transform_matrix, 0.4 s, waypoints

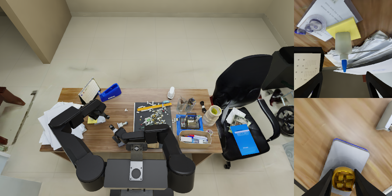R 313 170 33, 14 16 -98, 75 -66 -1, 34. L 476 379 133, 19 56 -81, -94 33 1, 68. Camera -108 -45 1263, 54 0 -84, 1 -100 0
right matrix: 0.650 0.747 0.139 0.313 0.729 -0.665 0.164 0.170 0.215 -0.005 -0.977 0.033; gripper: 0.034
left matrix: -0.267 -0.945 0.190 0.476 -0.761 0.327 0.561 0.379 -0.592 0.005 -0.806 0.133; gripper: 0.068

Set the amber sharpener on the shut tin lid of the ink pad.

right matrix: 0.649 0.748 0.141 0.311 0.731 -0.664 0.157 0.172 0.211 0.001 -0.977 0.024; gripper: 0.029
left matrix: -0.267 -0.945 0.190 0.476 -0.760 0.328 0.561 0.379 -0.592 0.006 -0.806 0.133; gripper: 0.069
